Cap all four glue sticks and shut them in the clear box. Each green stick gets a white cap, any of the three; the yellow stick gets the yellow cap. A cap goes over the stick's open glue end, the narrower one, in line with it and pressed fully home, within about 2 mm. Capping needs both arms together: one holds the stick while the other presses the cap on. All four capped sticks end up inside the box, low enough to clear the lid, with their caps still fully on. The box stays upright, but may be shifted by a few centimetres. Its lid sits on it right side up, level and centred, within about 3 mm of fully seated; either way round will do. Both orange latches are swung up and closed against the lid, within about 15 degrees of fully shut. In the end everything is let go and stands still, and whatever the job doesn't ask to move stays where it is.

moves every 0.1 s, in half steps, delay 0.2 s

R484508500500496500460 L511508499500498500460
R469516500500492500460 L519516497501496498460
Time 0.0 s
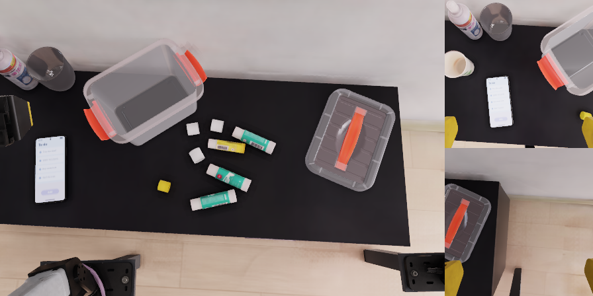C576 R634619295495590544600503504094 L414616290500588548600499501094

R446528500499486502471 L534526497501494496470
R430532500501482502492 L540526496505490497491
R440522500504486501500 L535518499507488498495
R439522502506486502500 L535520501509484496500
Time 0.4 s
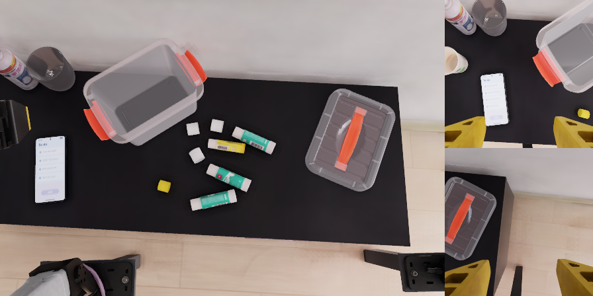C576 R628623295492591541599504510049 L418621290501589546600498500049

R436524506508484502500 L537524502509480496500
R426532505507480504500 L545530502508480494500
R447520504507488504500 L530516504507482496500
R448516509507488504500 L528516505510480494500
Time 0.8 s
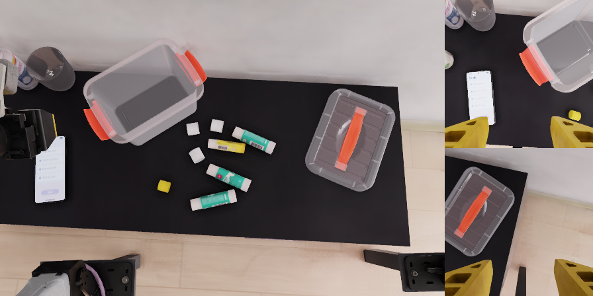C576 R617629294486591539597505522048 L426626288501589546600497503047

R440518509509486505500 L534524505510480494500
R422528504507480504500 L548534500508480494500
R443520503507486504500 L532520502507482496500
R446518508509488505500 L529518506510478494500
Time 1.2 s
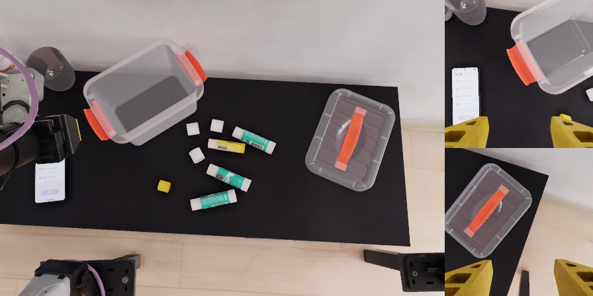C576 R607634294481591538595506532048 L433632287501588547600495508047

R439520511509486505500 L534522505510478494500
R424530506509480505500 L546534500508478494500
R440522507507486504500 L532522502507482496500
R441524511507486506500 L529522506508478494500
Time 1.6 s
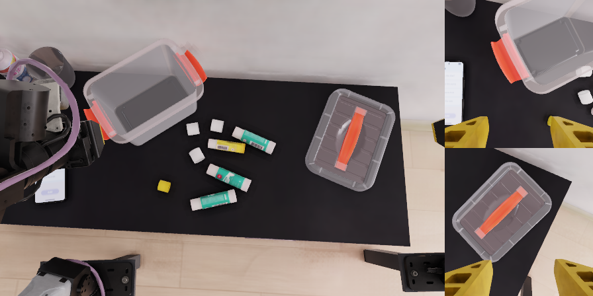C576 R597639294476590537591507541048 L440637287500588548599493512047

R434528513507486506500 L533524507510478494500
R419538509507480506500 L545536504508478494500
R438530508505486503500 L532528502505482495500
R439526511507486506500 L531528506507478496500
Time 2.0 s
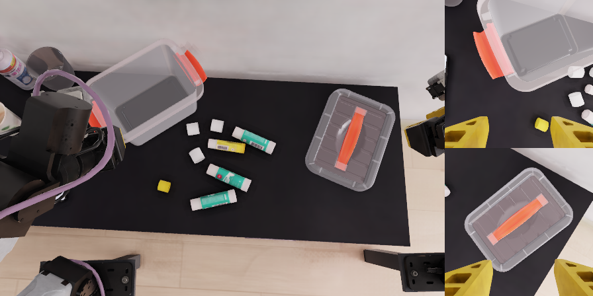C576 R587643294471588537586507551048 L447642286500587549598490517047

R433526511509484506500 L535530507507478496500
R417534509509478506500 L547540502505478495500
R438530508505484503500 L532532504505482495500
R437528510507484506500 L531530506505480495500
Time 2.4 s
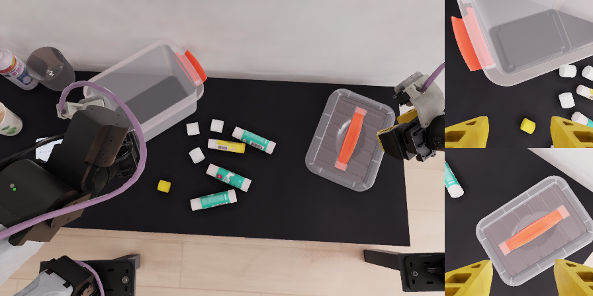C576 R577649294466587535580507559048 L455647285499587550597488522047

R431526510511482507500 L536530505507478496500
R415534506510478509500 L549540503507480496500
R434528505507482506500 L532534502505482497500
R434528507509482506500 L528532503505480495500
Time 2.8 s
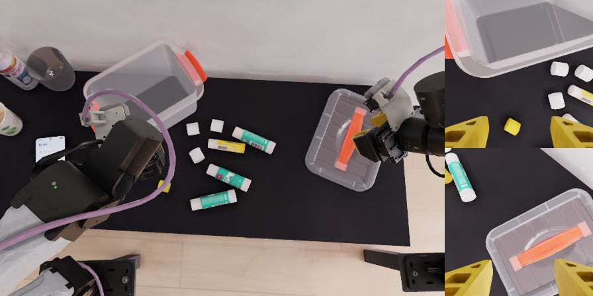C576 R567654294462586534575507566048 L462653284499586550595485528047

R428526508510480509500 L534530505507478496500
R412534503512474509500 L546540500507480496500
R432530500509478506500 L533534501505484497500
R431528502509478506500 L526534503505482497500
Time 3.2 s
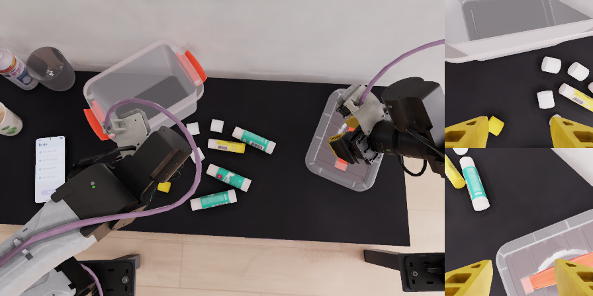C576 R557659295457584533568507573048 L469658284498586551593483533047

R426526505510478509500 L529534506507480496500
R410534503512474509500 L538542504507480498500
R429522504510478509500 L529534501504486499500
R428518506511478511500 L522534504505484497500
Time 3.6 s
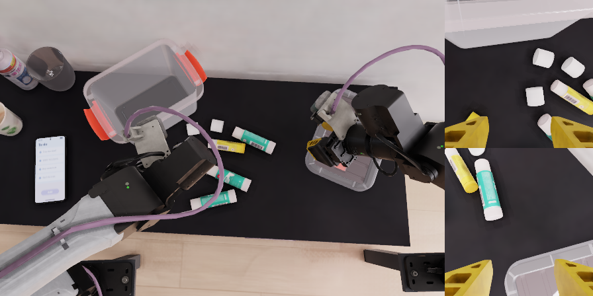C576 R548666294453583530561505579048 L476664283497586551590480538047

R425514511515478512500 L521530508507484496500
R418520511515478512500 L523538506507486498500
R434512507512482509500 L513532506504488501500
R445504510511484511500 L504528507503490503500
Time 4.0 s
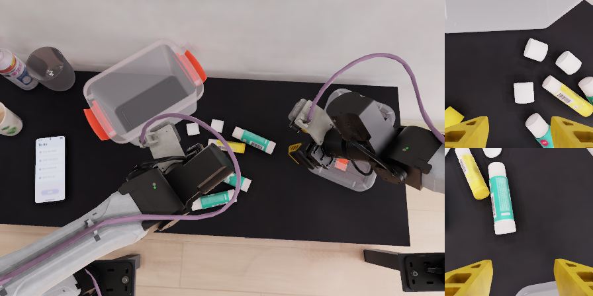C576 R539673294450582528553504585048 L482670284497585552588477542047

R451496514511486513500 L500524508506490502500
R449502513510486511500 L502524509505492503500
R454508508508488510500 L498526506503494505500
R459504506506488508500 L497522503503494505500
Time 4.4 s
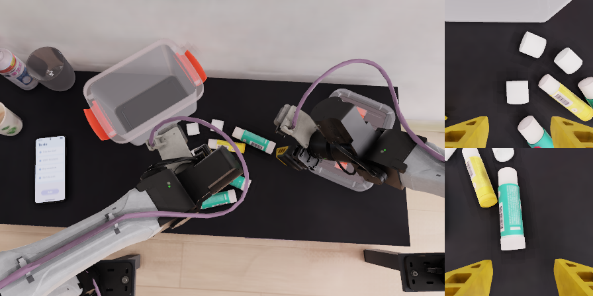C576 R534677295446580527548502588048 L484674284497585553586476545047

R465500505506490508500 L495518503503496505500
R469500506506492508500 L493518502503496505500
R469502506506494508500 L491520504502496507500
R470504504504494507500 L491522504500496506500
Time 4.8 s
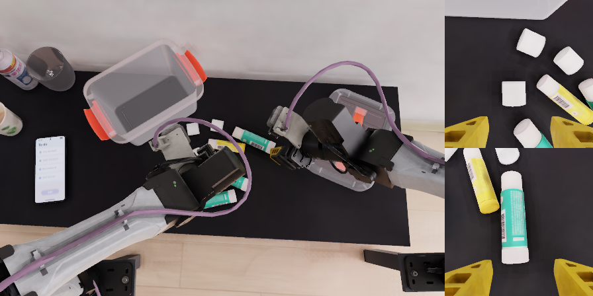C576 R531680295445579527545502589048 L486676285497585553585474546047

R472508503505494505500 L489522503500496506500
R477504502503494505500 L489516503500496506500
R479498503503494505500 L487514501500498506500
R481494501503494505500 L487510501500498506500
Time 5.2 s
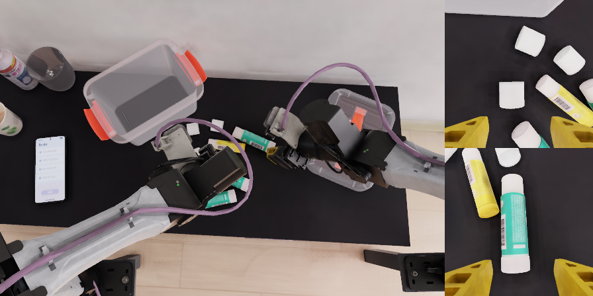C576 R529682296444578527545501589048 L486678286497584553585474546047

R481492501503494505500 L488510499500498508500
R481492501503494505500 L486510498500498508500
R481494501503496505500 L486510498500498508500
R483494502503496505500 L486508498500496508500
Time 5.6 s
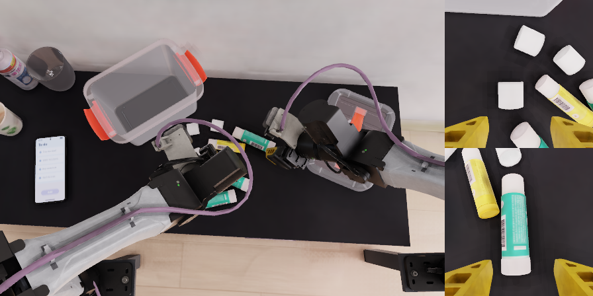C576 R529682296444578527545501590048 L487678286497584554585474546047

R483494502503496505500 L486508498500496508500
R483494502503496505500 L486508498500496508500
R484494500501496502500 L484508500500496508500
R484496500 L485508500500496508500
R484496500 L485508500500498508500
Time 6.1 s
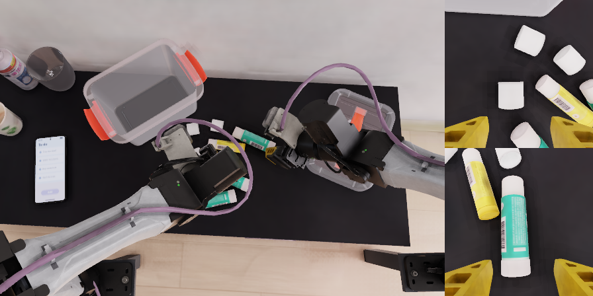C576 R529682296443578527544501590048 L486678286497584554585474546047

R485496500 L485508500500498508500
R485496500 L485508500500498508500
R485496500 L486508498500498508500
R485496500 L486508498500498508500
R485496500 L486508498500498508500
R488496499 L486508498500498506500
R492498498 L486508498500498506500
R497500497 L488508499500498506500
L490506499500498506500
